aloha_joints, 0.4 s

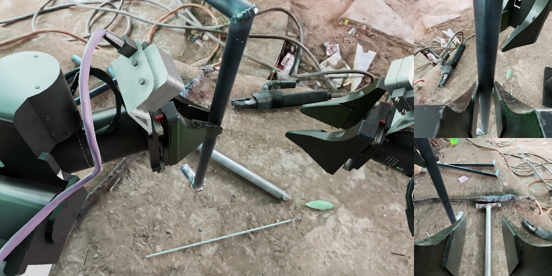R joints -11 51 42 4 -66 1, 269 -124 305, 57 82 -4, 82 -57 -11, 48. L joints -16 64 66 -16 56 9, 259 12 348, 29 -95 -14, -95 -30 5, 19. Camera 87 29 696, 39 -3 -92, -8 -100 0
[-0.278, 1.119, 1.147, -0.274, 0.975, 0.154, 0.21, -0.192, 0.897, 0.735, 0.066, -1.156, 0.021, 0.55]

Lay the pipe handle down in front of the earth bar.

[-0.257, 1.269, 1.354, -0.815, 0.689, 0.411, 0.00, -0.253, 1.036, 0.815, 0.100, -1.109, 0.014, 0.55]
